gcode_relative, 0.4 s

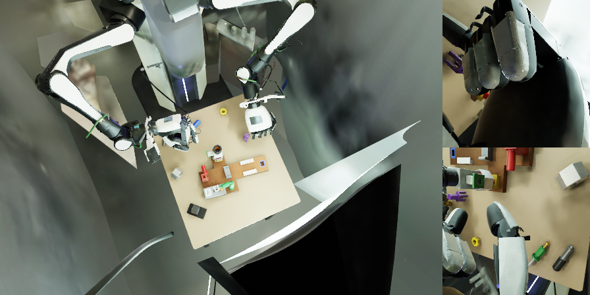R 359 -86 137, 11 51 -86, 11 -86 -50, 25, tips 43 99 65, 46 48 71, 22 75 5, 35 74 -9, 46 75 -28. L 350 199 14, -8 -23 -97, 98 -20 -3, 14, tips 39 -94 70, 39 -52 72, 22 -73 14, 36 -74 -2, 51 -73 -16. Camera 766 -135 1452, -26 10 -96, 37 93 0

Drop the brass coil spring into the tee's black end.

T1 G91 G1 X0.0 Y0.0 Z0.0 A0.0 B0.0 C0.0 S30.4
T2 G91 G1 X9.8 Y-41.0 Z58.7 A-5.5 B-1.8 C0.6 S4.0
